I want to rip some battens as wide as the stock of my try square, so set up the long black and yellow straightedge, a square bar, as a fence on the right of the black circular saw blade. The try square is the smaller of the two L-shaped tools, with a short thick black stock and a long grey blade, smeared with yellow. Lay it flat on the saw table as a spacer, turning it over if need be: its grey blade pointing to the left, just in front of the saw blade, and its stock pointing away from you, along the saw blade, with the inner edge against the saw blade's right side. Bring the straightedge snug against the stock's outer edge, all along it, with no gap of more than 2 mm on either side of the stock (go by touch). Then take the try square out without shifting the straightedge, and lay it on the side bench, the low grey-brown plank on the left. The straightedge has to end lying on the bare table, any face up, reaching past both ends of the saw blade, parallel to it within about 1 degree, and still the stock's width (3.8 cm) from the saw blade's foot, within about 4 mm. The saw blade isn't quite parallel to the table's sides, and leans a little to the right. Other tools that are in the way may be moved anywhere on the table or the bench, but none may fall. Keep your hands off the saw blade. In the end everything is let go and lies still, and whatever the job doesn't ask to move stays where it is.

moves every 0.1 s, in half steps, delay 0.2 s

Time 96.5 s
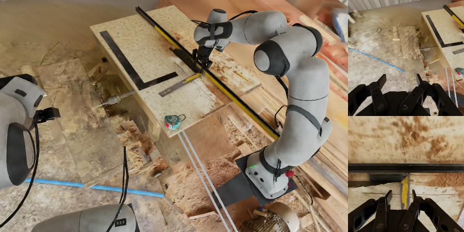C558 R563730469493599488562494422060e606605380 L415651330480588544592502538088e471610190

R486514485511504487500
R492518493511504487500
R501526504510504489500
R507530515509504493500
R517532525508506494500
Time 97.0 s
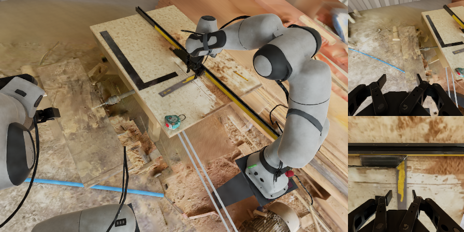C558 R556733460498600491563494422060e602602375 L415651330480588544592502538088e471610190

R519534532506506494500
R516530533506506494500
R511528536506504496500
R509526535506504496500
R507526534506504496500
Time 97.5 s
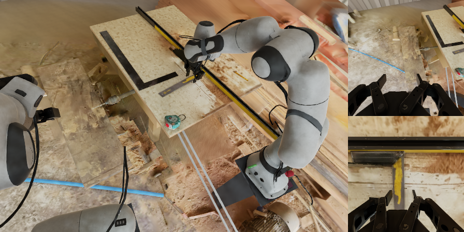C558 R557737458499600492562494422060e601603375 L415651330480588544592502538088e471610190

R507524534507504498500
R505522535507504498500
R505520534505504498500
R503516533505504498500
R503512533505504498500
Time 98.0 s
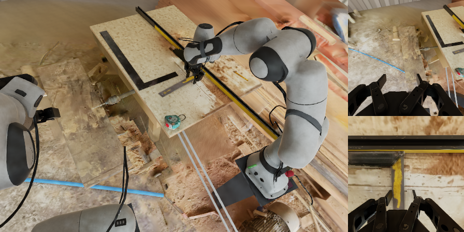C558 R557740458500600492562494422060e600604376 L415651330480588544592502538088e471610190

R503510533505504498500
R503510533505504498500
R503510533505504498500
R503508533505504498500
R503506527
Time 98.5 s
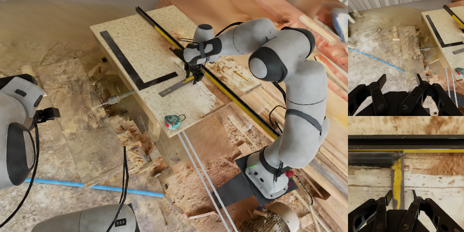C558 R557741459500600493562495422060e600605376 L415651330480588544592502538088e471610190

R504504520
R502500511
R501498504
hold
R501498496
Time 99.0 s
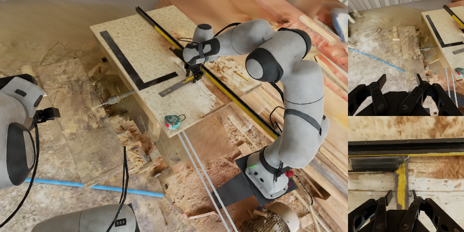C558 R557742463501600495561496421060e599607377 L415651330480588544592502538088e471610190

R502498494
R502498494
R502498494
R502498494
R502498494
R502498494
R502498494
R506498489
R510498484
R517496474
R522494467
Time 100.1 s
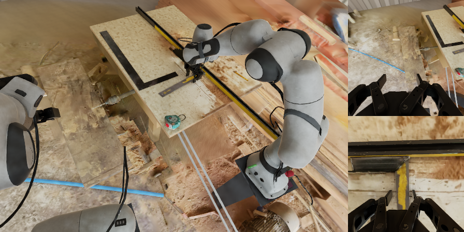C558 R558742463501600495561495421060e599607377 L415651330480588544592502538088e471610190

R530490456
R538490445
R542490440
R544490435
R545490433
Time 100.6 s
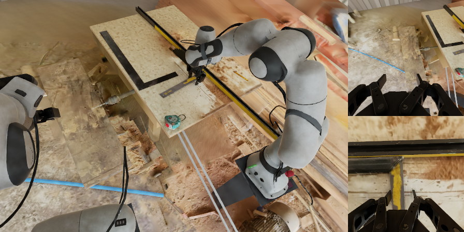C558 R562742457502600494560494420060e601603375 L415651330480588544592502538088e471610190

R547490432
R547490432
R548488434
R548488434
R548488436
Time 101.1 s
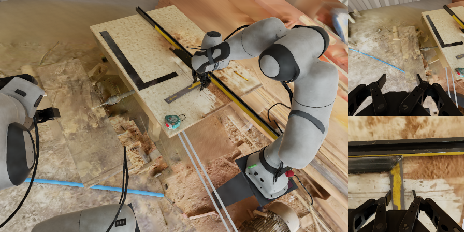C558 R570741447501600493559494420060e605597370 L415651330480588544592502538088e471610190

R538490439501494503500
R528488444503492503500
R516490453503490503500
R510490459503490503500
R505490472503492503500
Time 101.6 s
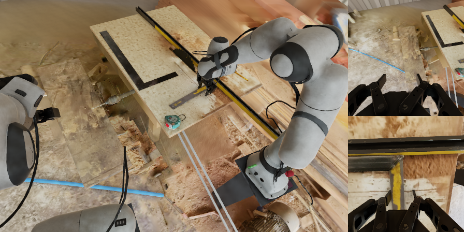C558 R575741437502600493560493420060e609592366 L415651330480588544592502538088e471610190

R504490482503492503500
R505492493504494501460
R503492497504494501460
R503492499504496501460
R503496497504496501460
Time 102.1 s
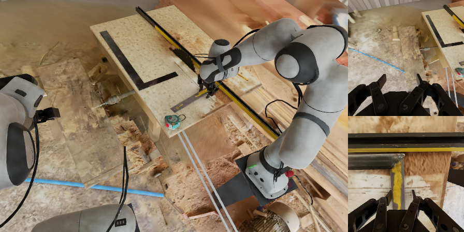C558 R576740434501600493562494421048e611591364 L415651330480588544592502538088e471610190

R506498496504496501462
R505498498501496503464
R503498499501498503464
R502498501499500502464
R497498503
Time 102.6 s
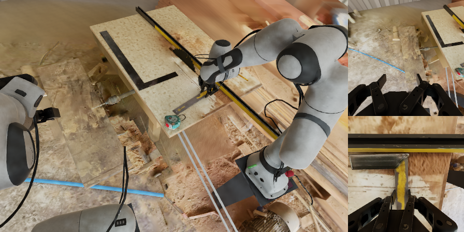C558 R576740434501600494563495423036e611590363 L415651330480588544592502538088e471610190

R496498505
R494498504
R494498504
R494498504
R496500505
R496500505
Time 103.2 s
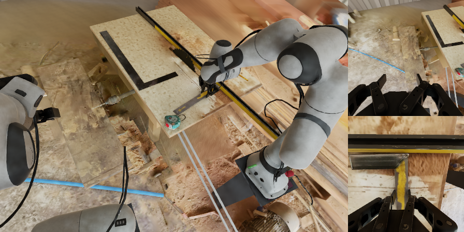C558 R577740434501600494563495423036e612590362 L415651330480588544592502538088e471610190

R497500503
R495496502
R495492502
R489464502
R483436500
R480414495
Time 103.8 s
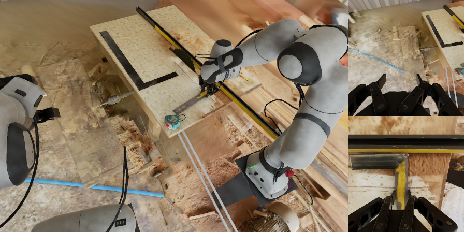C558 R576739434500600495563496422036e613589362 L415651330480588544592502538088e471610190

R482402492
R491422488
R500450487498502495490
R508476488498504493490
R512492489499504491490
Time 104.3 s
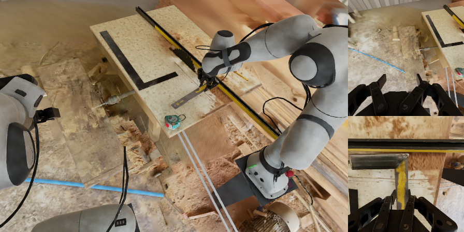C558 R571726435497600495564498423036e617586358 L415651330480588544592502538088e471610190

R512498489499504491490
R512498489498502493490
R509498493
R506498496
R503496497
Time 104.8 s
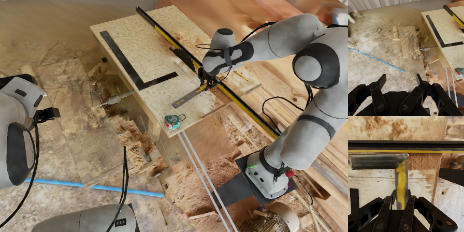C558 R572725434500600494564496423036e618585356 L415651330480588544592502538088e471610190

R501496498
R501496498
hold
hold
hold
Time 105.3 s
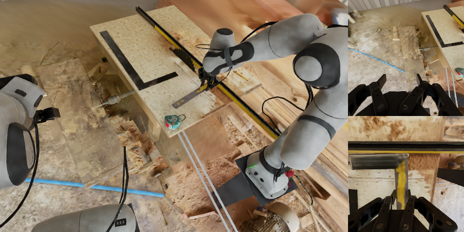C558 R573725434501600494563495423036e618585356 L415651330480588544592502538088e471610190

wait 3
R489498496500496500490
R475494491502492501490
R450488478502482501490
R428482469504474501490
R428482469504474501490
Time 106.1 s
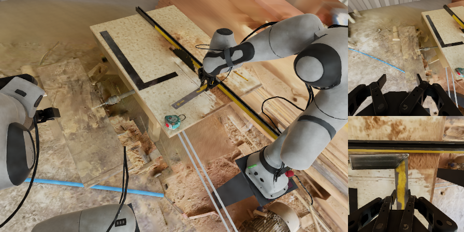C558 R571724432501600495565496424036e618584355 L415651330480588544592502538088e471610190

R422478469504472501490
R421478470504470501490
R417476471504466501490
R435482480502474501490
R434482477501472503490
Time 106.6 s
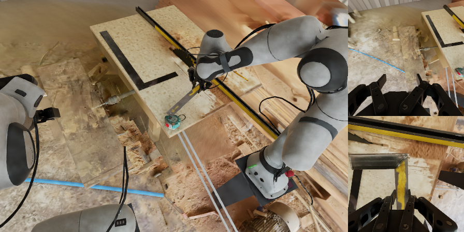C558 R557721425501600498577498437036e617584352 L415651329480588544592502538088e471610190

R430484476502470501490
R419482472504464501490
R431486478502472501490
R428488475502472501490
R424492474502470501490
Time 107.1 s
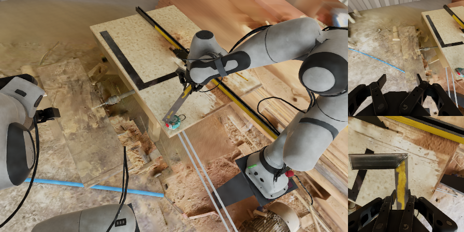C558 R544717419500600500587500451036e615584350 L415651330480588544592502538088e471610190

R414494472502466501490
R429500479502472501490
R423506477502470501490
R419512478503468499490
R408514472503466499490
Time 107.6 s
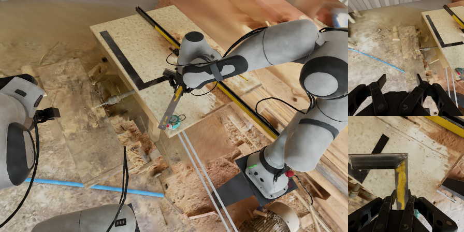C558 R532713412498600503594503465036e613584348 L415651329480588544592502538088e471610190

R422514479503472499490
R419516478501472498490
R415516477501468498490
R405514473502466501490
R418516480502472501490
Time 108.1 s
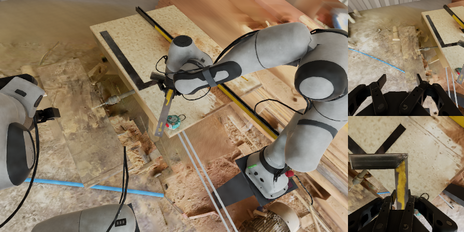C558 R520713406497600505598504482036e609586348 L415651329480588544592502538088e471610190

R415518477502472501490
R411518475503468499490
R402518470503466499490
R417518475501472498490
R416522475501472498490
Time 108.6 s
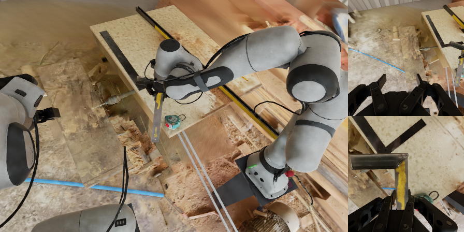C558 R506712399495600507600505499036e603589348 L415651329480588544592502538088e471610190

R412526474501468498490
R402530470502466501490
R419530476500472500490
R418538474500472500490
R414544472501470498490
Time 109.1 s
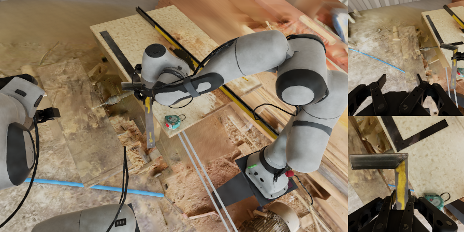C558 R493713393494599508599505516036e596593348 L415651329480588544592502538088e471610190

R405548469503466499490
R420544474500474500490
R419550472500474500490
R414554472500472500490
R407558468500468500490
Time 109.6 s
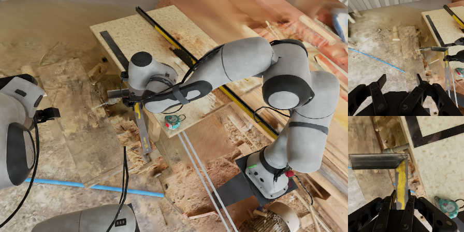C558 R481717387492599509595505531036e589598348 L415651329480588544592502538088e471610190

R422552475500474500490
R424564474500478500490
R426574474500480500490
R421582470498480499490
R424596469498484499490
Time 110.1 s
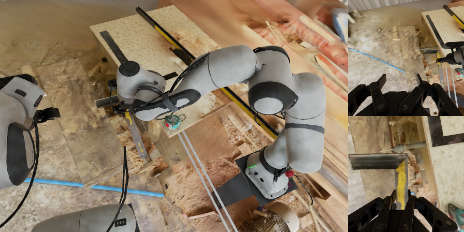C558 R470723381490599510590504544036e581606348 L415651329480588544592502538088e471610190

R428606471498488499490
R433612473498492499490
R447590482497494501490
R448590484
R448594484
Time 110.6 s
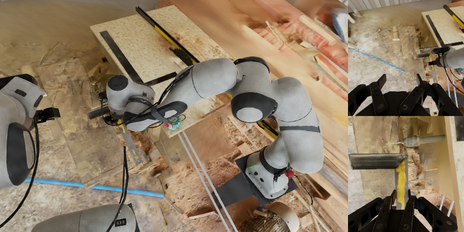C558 R461737375491599510586503550036e573618348 L415651329480588544592502538088e471610190

R445602481
R451590483
R451598483
R450602485
R450604487
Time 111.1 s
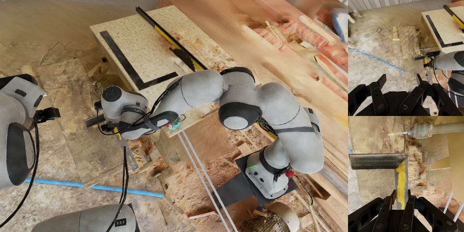C558 R456749371492599509586502552036e567629347 L415651329480588544592502538088e471610190

R454606492
R461600497
R466590501
R471572503
R477562505
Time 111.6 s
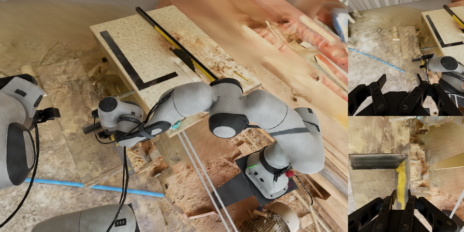C558 R452762369492599509585503552036e563641346 L415651329480588544592502538088e471610190

R481556506
R483552505
R488548504
R490546503
R490546503
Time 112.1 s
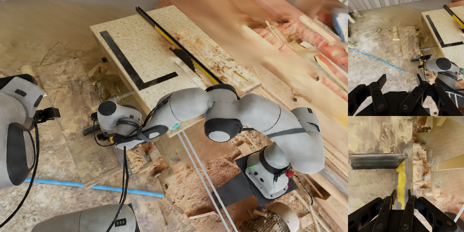C558 R449767369491599509585503552036e562648346 L415651329480588544592502538088e471610190

R492546504
R492548504
R495546502
R495544502
R497538503
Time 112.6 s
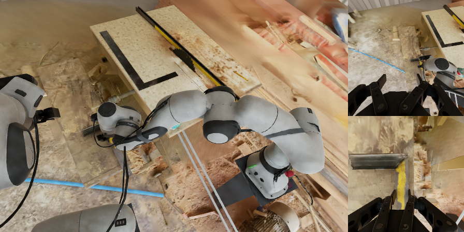C558 R449770369490599509586504552036e561651346 L415651329480588544592502538088e471610190

R497534503
R497532501
R497530501
R499532502
R500530500
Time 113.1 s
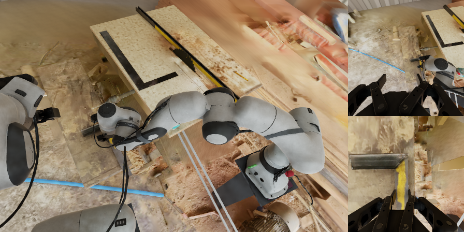C558 R448771370490599509586504552036e561654346 L415651329480588544592502538088e471610190

R500522500
R496510501
R496500501
hold
hold
